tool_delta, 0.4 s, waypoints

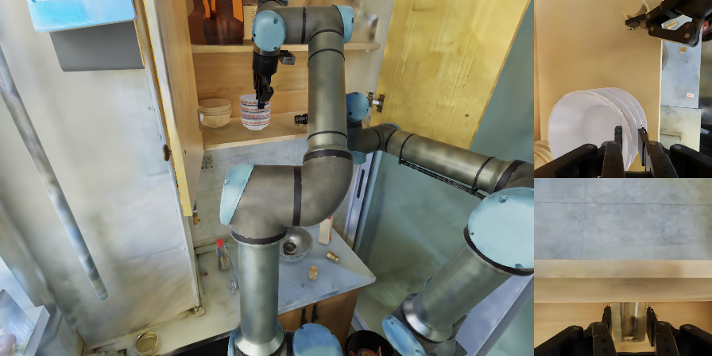R 132 280 948, -32 37 87, -94 0 -35, 37. L -23 199 870, -12 93 33, 31 35 -88, 19. Camera 1055, 0 49 87, 100 0 0

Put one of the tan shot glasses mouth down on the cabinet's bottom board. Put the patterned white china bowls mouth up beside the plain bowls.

R501500505500500500463 L500496506500500500482
